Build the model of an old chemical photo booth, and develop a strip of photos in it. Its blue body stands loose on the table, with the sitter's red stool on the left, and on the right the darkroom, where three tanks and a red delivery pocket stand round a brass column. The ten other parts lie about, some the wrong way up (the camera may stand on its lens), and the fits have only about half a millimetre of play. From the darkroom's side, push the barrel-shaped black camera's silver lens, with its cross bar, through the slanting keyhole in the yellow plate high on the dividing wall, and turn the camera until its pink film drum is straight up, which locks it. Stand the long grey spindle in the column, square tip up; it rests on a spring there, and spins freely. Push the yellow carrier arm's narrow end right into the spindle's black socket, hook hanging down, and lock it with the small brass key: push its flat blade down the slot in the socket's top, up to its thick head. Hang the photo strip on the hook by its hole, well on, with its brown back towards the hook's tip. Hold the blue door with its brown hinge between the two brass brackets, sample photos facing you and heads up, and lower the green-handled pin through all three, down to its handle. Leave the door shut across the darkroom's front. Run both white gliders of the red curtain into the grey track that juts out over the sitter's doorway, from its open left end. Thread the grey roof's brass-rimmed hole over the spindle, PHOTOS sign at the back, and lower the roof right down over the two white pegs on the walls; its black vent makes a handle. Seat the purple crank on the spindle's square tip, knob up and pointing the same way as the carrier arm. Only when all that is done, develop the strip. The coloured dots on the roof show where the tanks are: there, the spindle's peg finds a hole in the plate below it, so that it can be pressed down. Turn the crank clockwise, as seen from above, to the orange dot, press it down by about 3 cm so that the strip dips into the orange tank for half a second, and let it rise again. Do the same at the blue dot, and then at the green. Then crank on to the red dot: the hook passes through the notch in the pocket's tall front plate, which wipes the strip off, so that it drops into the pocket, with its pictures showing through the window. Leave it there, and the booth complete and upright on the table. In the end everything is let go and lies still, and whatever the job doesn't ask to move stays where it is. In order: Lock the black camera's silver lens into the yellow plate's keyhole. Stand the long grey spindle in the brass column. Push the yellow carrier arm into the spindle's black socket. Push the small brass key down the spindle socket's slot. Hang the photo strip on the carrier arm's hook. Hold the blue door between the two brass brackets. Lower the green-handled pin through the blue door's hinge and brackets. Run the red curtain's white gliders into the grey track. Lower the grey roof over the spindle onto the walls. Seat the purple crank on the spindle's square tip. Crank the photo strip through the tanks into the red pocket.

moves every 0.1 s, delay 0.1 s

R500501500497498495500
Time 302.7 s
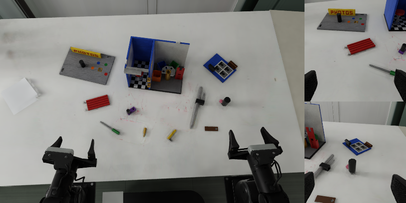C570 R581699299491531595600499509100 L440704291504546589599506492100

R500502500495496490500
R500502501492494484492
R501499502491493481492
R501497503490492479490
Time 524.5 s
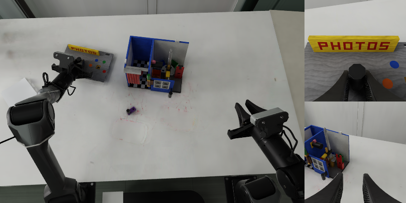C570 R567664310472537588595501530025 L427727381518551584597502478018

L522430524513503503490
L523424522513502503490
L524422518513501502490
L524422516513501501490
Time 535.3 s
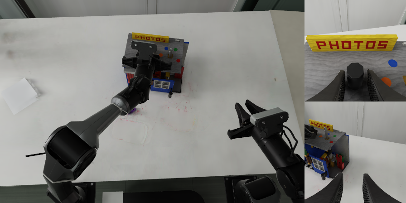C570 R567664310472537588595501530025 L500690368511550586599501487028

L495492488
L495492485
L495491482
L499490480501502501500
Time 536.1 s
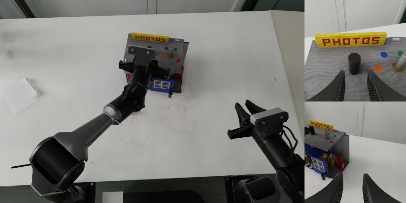C570 R567664310472537588595501530025 L499684360517549586598502480028

L473494483504522509500
L471492478506522510500
L473492474507522508500
L475506474504518508506
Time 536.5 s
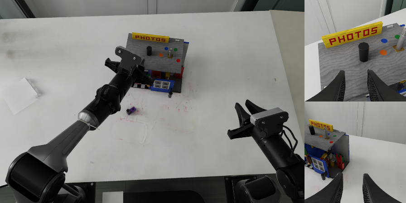C570 R567664310472537588595501530025 L490681354532548582590511458028

L476519476501515509506
L483520482499509508500
L488526483497507507500
L490532483495507506500
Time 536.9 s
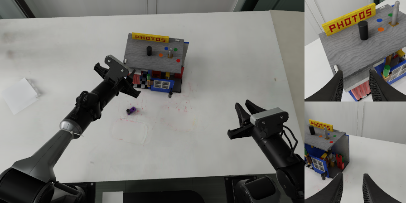C570 R567664310472537588595501530025 L483686348539550577582519446033

L490538481493507506500
L490541478492507504500
L491542476490506503500
L491543475490506503500
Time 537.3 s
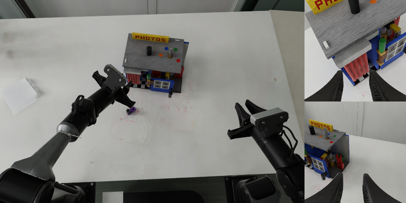C570 R567664310472537588595500530025 L479696342542557570576520439033

L493541472490507502500
L494540469491510502500
L496536468491510500500
L496535471491510499500
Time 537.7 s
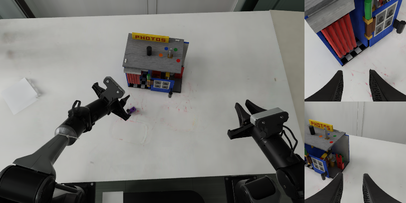C570 R567664310472537588595500530025 L477708333546565561570515431033

L496534475492509498500
L496531479493509498500
L496526482494508497500
L498517487496505498500
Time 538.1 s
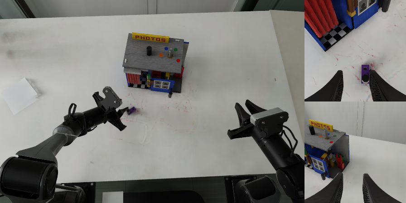C570 R567664310472537588595500530025 L476718327552569551563509423033

L498514488496503498500
L497513489496502499500
L496513489496501498500
L497512490496501498500
